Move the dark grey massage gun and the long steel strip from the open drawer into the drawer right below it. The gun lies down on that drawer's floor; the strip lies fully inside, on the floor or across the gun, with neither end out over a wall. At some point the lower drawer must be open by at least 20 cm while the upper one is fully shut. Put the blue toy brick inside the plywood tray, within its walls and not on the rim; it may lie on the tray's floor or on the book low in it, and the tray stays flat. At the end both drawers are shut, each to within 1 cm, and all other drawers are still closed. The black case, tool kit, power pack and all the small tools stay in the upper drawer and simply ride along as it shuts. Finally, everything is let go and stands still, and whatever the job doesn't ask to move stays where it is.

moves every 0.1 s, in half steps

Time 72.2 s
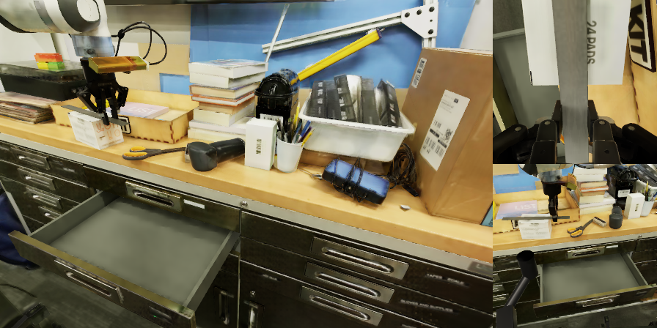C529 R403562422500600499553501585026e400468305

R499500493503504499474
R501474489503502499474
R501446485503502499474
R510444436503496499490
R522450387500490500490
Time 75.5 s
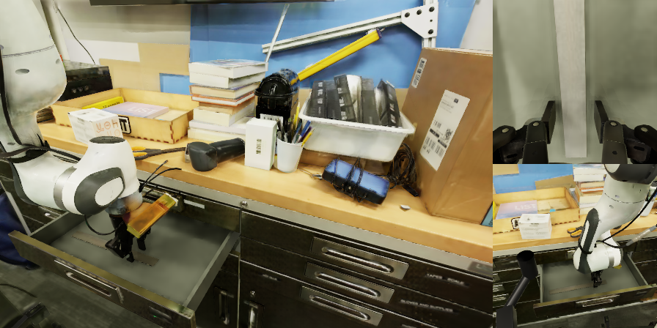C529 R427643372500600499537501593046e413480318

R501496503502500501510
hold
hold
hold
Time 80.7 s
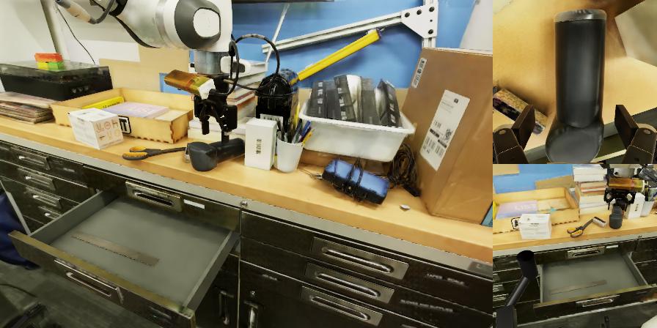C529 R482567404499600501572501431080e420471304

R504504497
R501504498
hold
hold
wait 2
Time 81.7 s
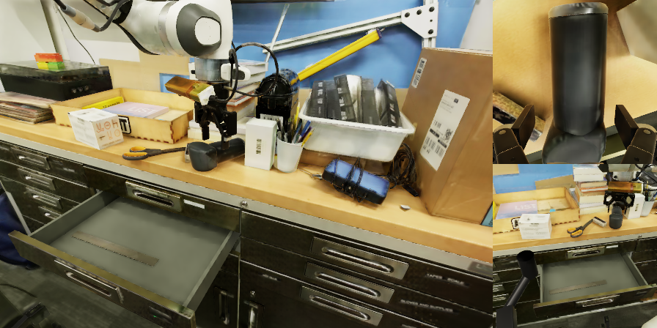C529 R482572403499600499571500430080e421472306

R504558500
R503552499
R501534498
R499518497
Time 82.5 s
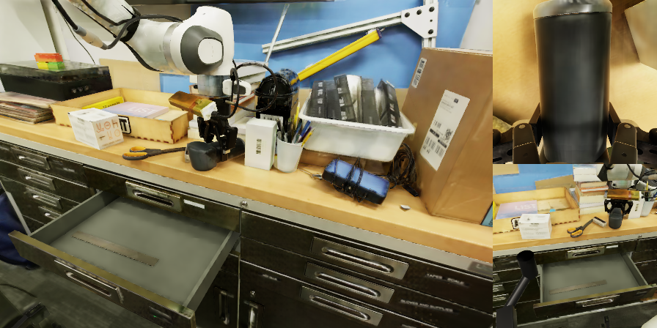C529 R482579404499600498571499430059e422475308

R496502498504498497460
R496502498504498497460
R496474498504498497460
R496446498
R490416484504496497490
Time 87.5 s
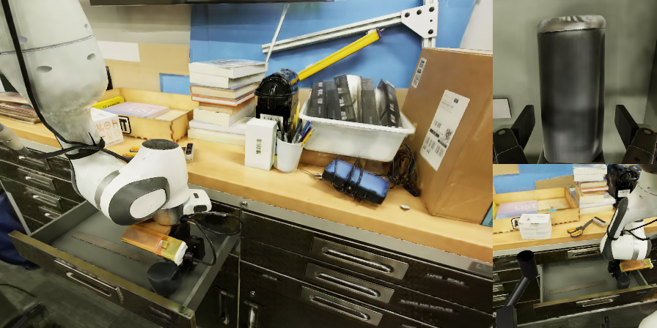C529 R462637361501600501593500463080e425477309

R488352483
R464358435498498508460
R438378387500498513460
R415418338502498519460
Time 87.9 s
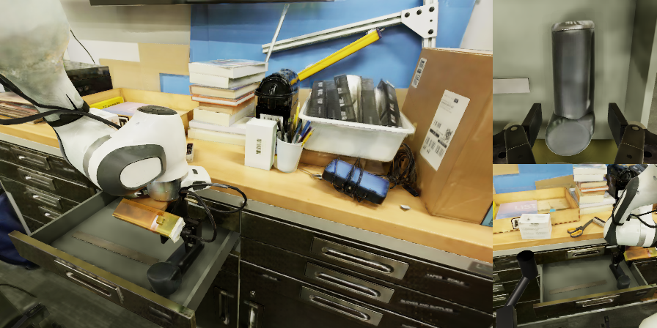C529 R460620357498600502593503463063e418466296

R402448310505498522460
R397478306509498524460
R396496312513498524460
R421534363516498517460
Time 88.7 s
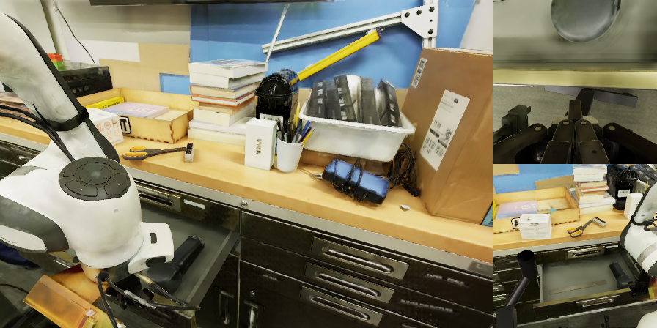C529 R443626325483597516590522463000e415461287

R510556520
R519532526500498500500
R520516527
R526506543510502502500
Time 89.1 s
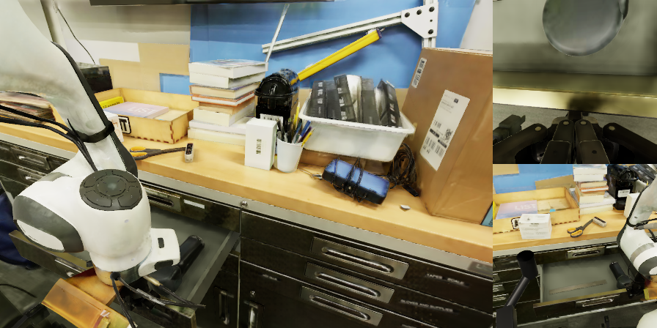C529 R444632329483597516590522464000e419466295

R531500565518504504500
R543496597527508508500
R552496624534510512500
R560494641538512513500
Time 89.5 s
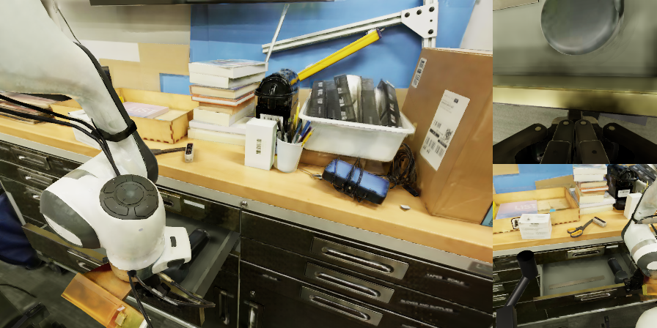C529 R448632338479594526588530463000e423468297

R563494652541512512500
R563494652541512512500
R563494649541512512500
R560496645538512513500
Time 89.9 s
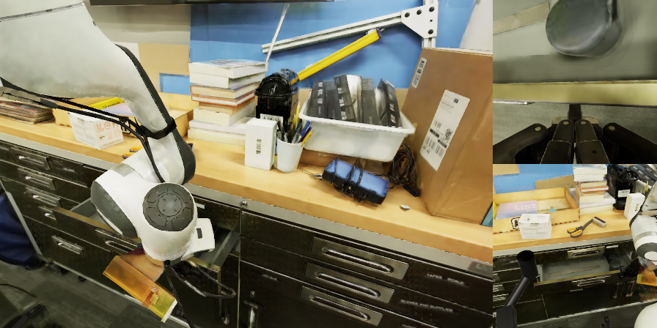C529 R455631357475586545583542464000e429473300

R558498640537512515500
R555500632535512514500
R553502627535512514500
R545502605526508510500
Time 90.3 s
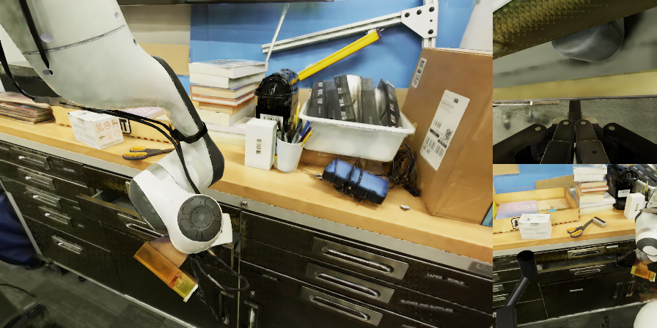C529 R462631373473577558578553467000e435479304

R539502587519506507500
R528502566510502502500
R519502553505502503500
R514502544
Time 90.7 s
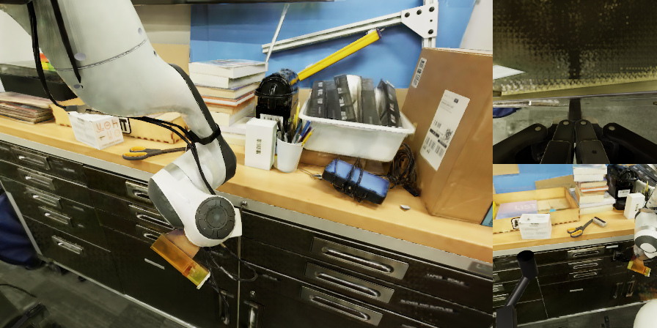C529 R467631384473572564577556470000e439484307

R512502541
R508500530
R509498528
R509496528
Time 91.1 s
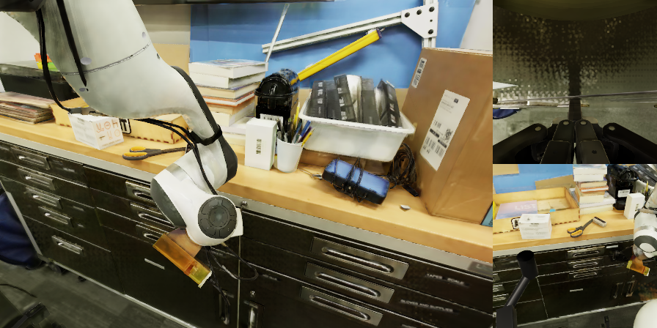C529 R467632385473572564577557470000e440484307

R509496528
R509496528
R509496528
R509496528
R509496528
R498492504
R489490477
R477482450499500502500
R465474419496500500500
R452438396483494494540
R442400384468488487540
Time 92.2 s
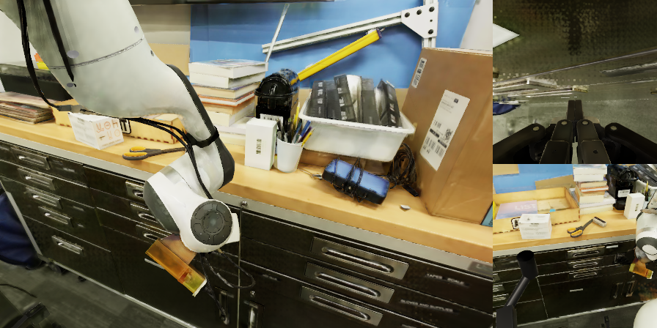C529 R465631378472574561578555468007e437480304

R438364382454482480540
R433342389447482477540
R442370417460490481540
R444386423464492483540
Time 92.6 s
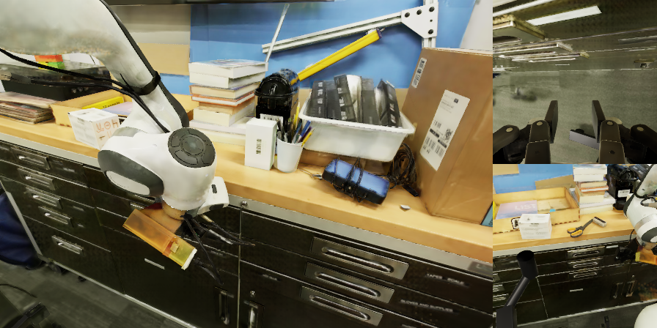C529 R459613367475588540586539467041e422466292

R449406416463492485540
R461428418467494486540
R467438429472498489534
R470458446483500494526
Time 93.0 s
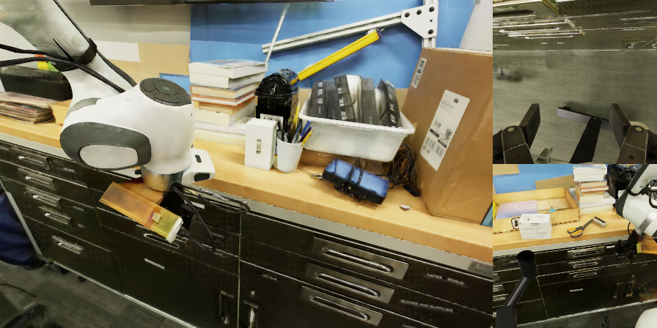C529 R456602360481595526590527466076e412459282

R473476459489502499517
R478490467493502501509
R481496471493502501500
R481498474495502502500
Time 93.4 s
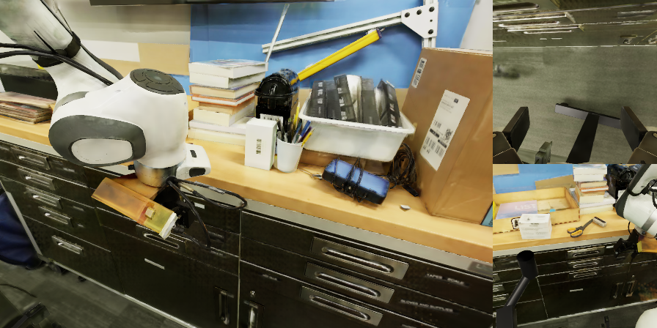C529 R455600358482595524590526466089e410458279

R482496478
R482496478
R483496479
R483494479
R483494481
R483494481
R483494481
R483494481
R483494481
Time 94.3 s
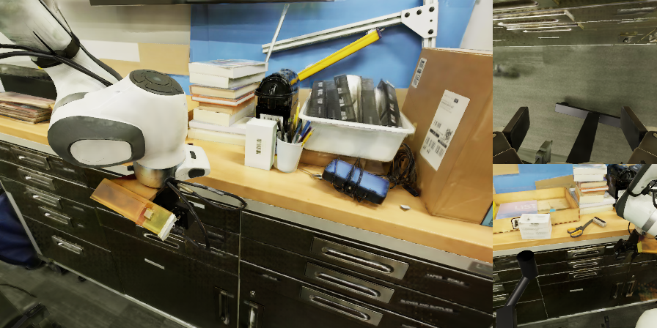C529 R455601357482595524590526465089e410458279

R484494482
R488494488
R493494492
R495498496
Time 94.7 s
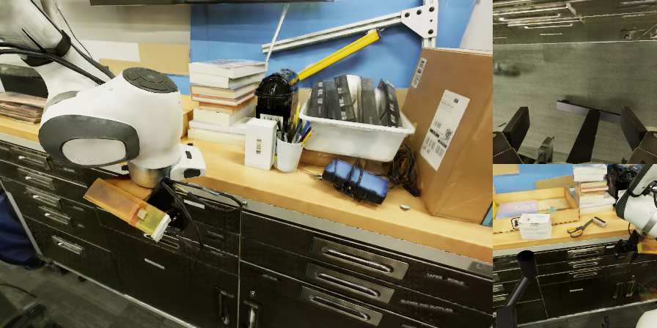C529 R453600356482596523590526464089e409458277

R497500496
hold
hold
hold
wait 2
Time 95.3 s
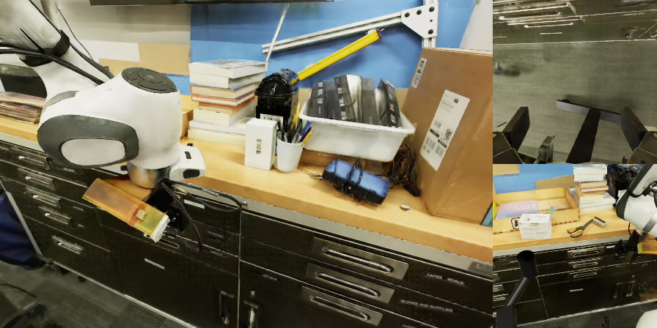C529 R453600356481596523590526464089e409458277

hold
hold
hold
hold
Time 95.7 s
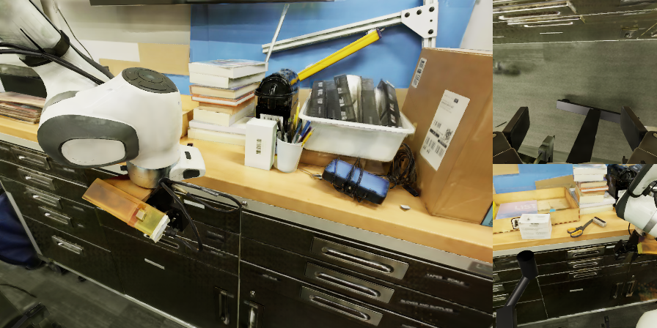C529 R453600355481596522590526464089e409458277

hold
hold
hold
hold
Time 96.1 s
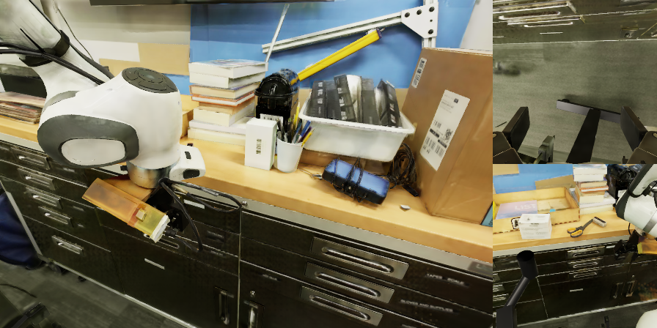C529 R453600355481596522590526464089e409458277

hold
hold
hold
hold
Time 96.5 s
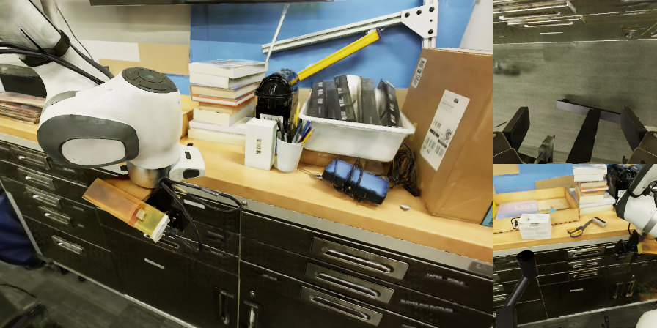C529 R453600355481596522590526464089e409458277

done
